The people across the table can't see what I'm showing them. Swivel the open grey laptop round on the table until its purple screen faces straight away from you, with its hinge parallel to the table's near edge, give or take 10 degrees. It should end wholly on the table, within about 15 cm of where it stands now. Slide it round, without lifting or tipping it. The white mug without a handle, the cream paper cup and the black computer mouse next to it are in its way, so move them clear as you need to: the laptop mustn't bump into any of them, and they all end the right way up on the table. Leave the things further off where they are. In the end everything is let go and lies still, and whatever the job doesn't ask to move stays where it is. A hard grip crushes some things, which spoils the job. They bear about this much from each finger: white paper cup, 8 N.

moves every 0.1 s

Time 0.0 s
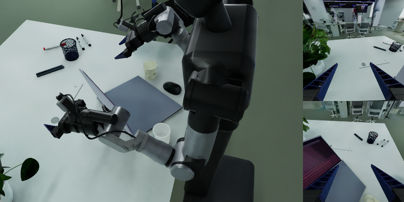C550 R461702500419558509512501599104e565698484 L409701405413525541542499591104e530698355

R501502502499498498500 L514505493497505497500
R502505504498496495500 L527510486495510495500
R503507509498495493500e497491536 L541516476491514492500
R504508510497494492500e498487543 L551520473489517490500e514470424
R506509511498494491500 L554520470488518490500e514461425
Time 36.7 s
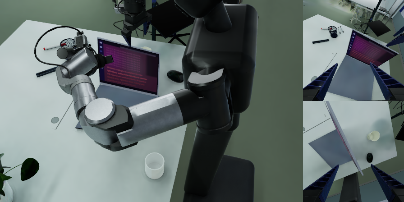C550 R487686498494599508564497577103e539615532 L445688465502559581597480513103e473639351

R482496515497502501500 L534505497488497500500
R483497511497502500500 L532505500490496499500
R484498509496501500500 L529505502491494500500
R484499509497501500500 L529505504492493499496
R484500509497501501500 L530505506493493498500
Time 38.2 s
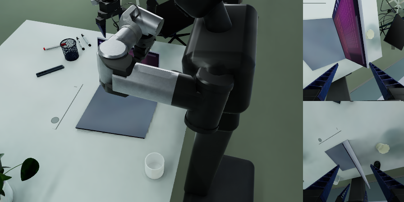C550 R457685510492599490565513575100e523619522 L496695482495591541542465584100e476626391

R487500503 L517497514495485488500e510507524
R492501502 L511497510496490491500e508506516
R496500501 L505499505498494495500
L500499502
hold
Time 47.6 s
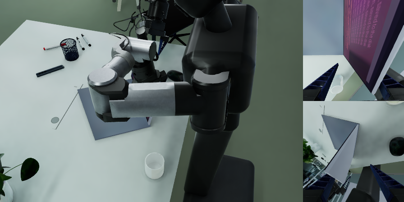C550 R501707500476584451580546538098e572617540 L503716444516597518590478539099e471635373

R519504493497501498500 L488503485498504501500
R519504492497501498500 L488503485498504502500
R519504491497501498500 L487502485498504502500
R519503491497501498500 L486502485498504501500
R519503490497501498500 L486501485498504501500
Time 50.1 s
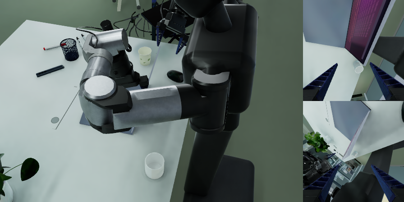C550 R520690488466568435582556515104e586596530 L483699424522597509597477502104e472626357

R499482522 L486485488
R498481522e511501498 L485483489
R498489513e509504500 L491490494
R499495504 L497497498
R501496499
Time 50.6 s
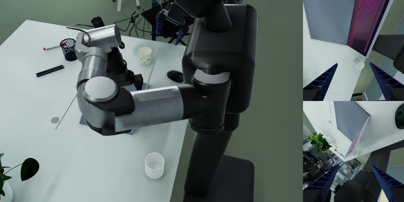C550 R519685495465568436581556516104e588595529 L479694420522597509597478502104e472624354

R501496499 L500499499
R500500500 L500500500
R500500500
hold
hold
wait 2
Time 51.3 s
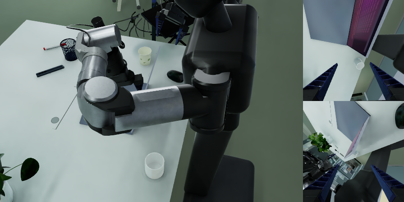C550 R519684495466568435581556516104e588595529 L479694420522597509597477502104e472624354

hold
hold
hold
hold
hold
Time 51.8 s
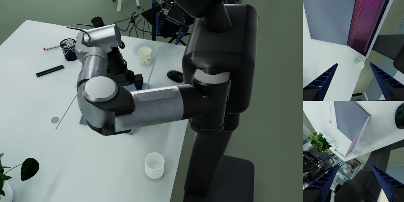C550 R519684495466568435581556516104e588595529 L479694420522597509597478502104e472624354

hold
hold
hold
hold
hold
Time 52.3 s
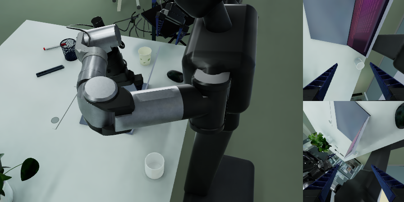C550 R519684495466568435581556516104e588595529 L479694420522597509597478502104e472624354

hold
hold
hold
hold
hold
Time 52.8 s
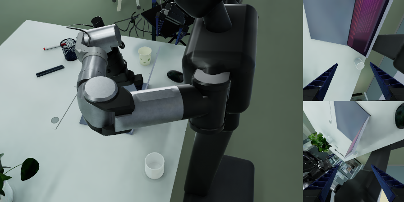C550 R519684495466568435581556516104e588595529 L479694420522597509597478502104e472624354

done
